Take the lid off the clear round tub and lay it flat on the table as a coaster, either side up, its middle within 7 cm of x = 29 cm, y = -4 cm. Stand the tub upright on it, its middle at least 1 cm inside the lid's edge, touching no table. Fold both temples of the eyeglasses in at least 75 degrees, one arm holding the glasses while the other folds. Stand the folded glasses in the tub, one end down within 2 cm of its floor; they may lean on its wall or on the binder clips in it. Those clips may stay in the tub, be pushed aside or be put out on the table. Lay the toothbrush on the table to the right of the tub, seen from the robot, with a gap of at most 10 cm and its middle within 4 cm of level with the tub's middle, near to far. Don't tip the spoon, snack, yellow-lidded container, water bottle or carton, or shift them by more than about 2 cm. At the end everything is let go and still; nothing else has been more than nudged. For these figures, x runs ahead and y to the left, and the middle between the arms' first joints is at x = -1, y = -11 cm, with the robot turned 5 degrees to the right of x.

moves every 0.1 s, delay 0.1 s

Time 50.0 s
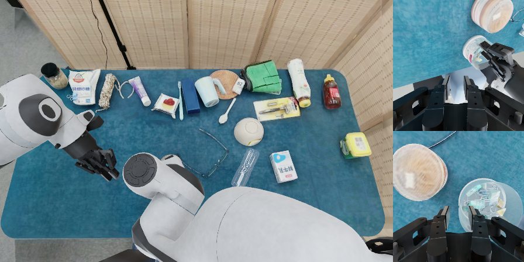C568 R470692274500600501550501413030e538553221 L434670281544576451589455511022e425546220

R521484503509495490500
R525505505511494488500
R528506508512494488500
R528502510512494488500
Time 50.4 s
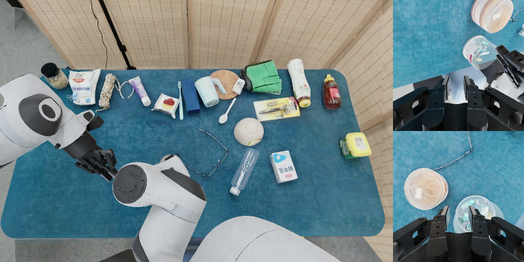C568 R477685275511599511555504417030e539548211 L434670281544576451589455511022e425546220

R528502508512494487500
R528503508512494487500
R528503509512495487500
R528503508511495487500
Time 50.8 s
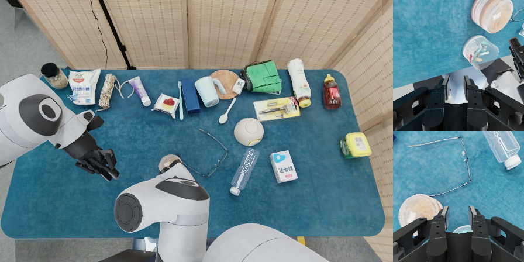C568 R490686280529590532565506424030e539548209 L434670281544576451589455511022e425546220

R526502508510495487500
R515502505506497492500
R512504505506498493500
R513505507506497491500
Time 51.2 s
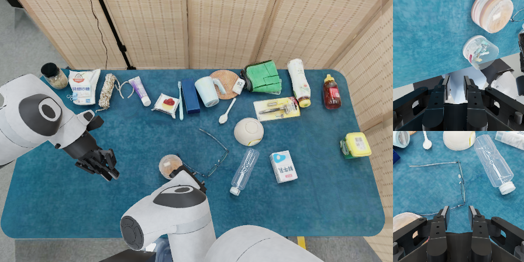C568 R499687282540580544570505429030e538548210 L434670281544576451589455511022e425546220

R515506506507497491500
R507505503503499496500
R504503504503499496500
R503505504503499495500
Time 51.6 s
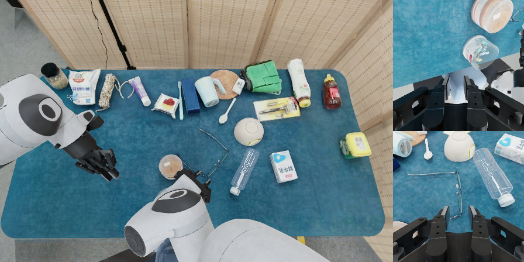C568 R504689284545573551573503431030e536550214 L434670281544576451589455511022e425546220

R503508503503499495500
R502508504503499496500
R503505505503499496500
R503506504503499495500
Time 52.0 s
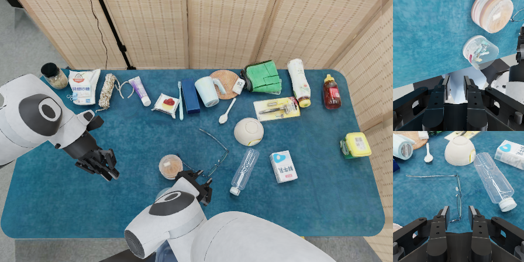C568 R505692285549568555574501433030e534552218 L434670281544576451589455511022e425546220

R502505503502499496500
R500502502
hold
hold
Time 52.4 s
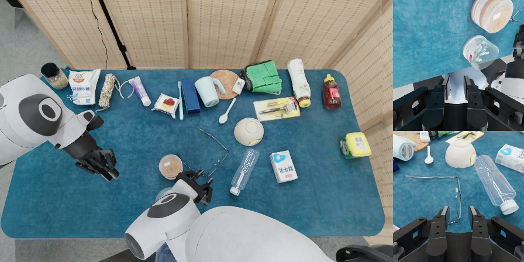C568 R506693285551564557575499434030e533554221 L434670281544576451589455511022e425546220

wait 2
R506504508
R510509514
R509510513
R506510509
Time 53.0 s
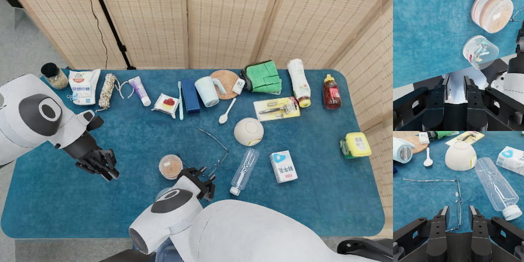C568 R509695289552564557575499434030e533555222 L434670281544576451589455511022e425546220

R504506507
R505507507
R503507506
R502505504
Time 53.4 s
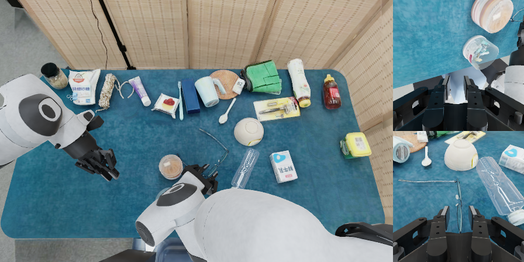C568 R511698292551564557575499434030e534556226 L434670281544576451589455511022e425546220

R502504504
R503506504
R503507505
R503506505
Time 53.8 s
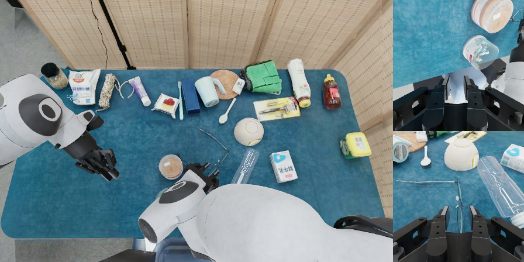C568 R512699293551564557575499434030e534557227 L434670281544576451589455511022e425546220

R502503503
R500502501
hold
hold
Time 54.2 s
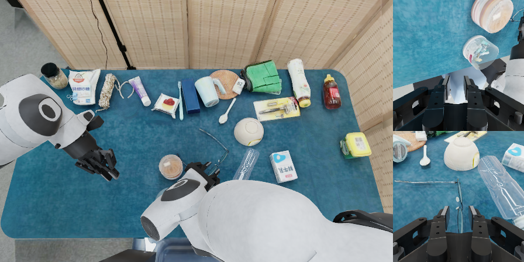C568 R513700294551564557575499434030e534558229 L434670281544576451589455511022e425546220

R499502499501500501470 L506493502500500500478
R499503499501500502470 L513486504500500500478
R499503499500500501473 L517481506499500500481
R500501500500500501482 L516482506499500501490
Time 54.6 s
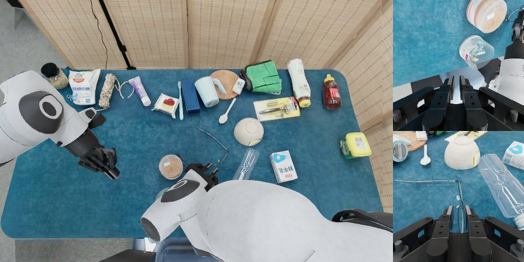C568 R512701294551564558575501434017e534558229 L436667282544576452589455511010e425546219

R503490503500500500492 L515485506
R506480504 L516484505
R506467504499500500500 L515484504
R503464501498499501500 L512485504
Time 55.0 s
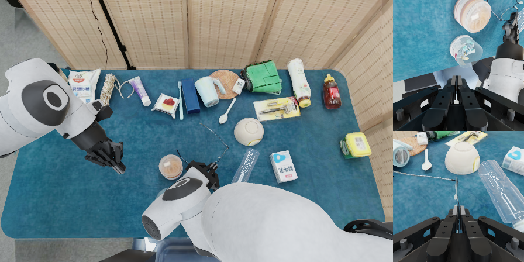C568 R513697295551564558575501434003e535556226 L443660284543576451589456511001e427545216

R501470500 L509489503
R498474499493494503497 L512489504
R495476498487490505497 L515487504
R492470500485488507497 L518485504
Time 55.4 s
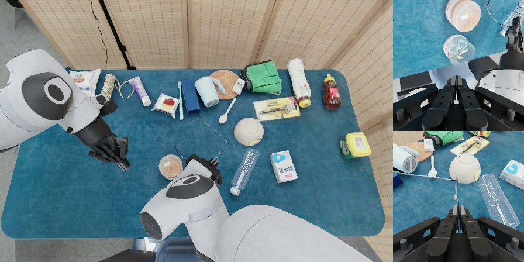C568 R512684296545570556579498439003e539549212 L449655286543576451589456511001e428544214

R491471498486488505497 L518485503
R483479495486488506497 L518489502
R481481496487487506497 L519491501
R480484497489488506497 L518498497
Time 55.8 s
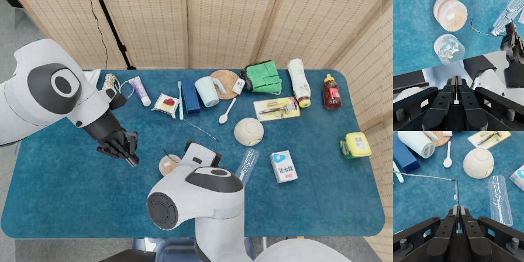C568 R508674295530582549588495453003e543545199 L455650287543576451589456511001e430544213

R482488496491490505497 L515503495
R484493495492492505497 L511506495
R492495498496496503497 L506504498
R494496499497496502497 L506501499
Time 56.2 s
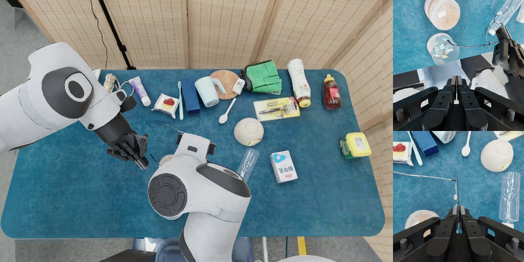C568 R499668294516590541595497468003e544544194 L462650285543576451589456511001e431544212

R492496498497495502497 L506501498
R490495498496496503497 L507503497
R494495499497497502497 L506503498
R494497499497497502497 L505502499
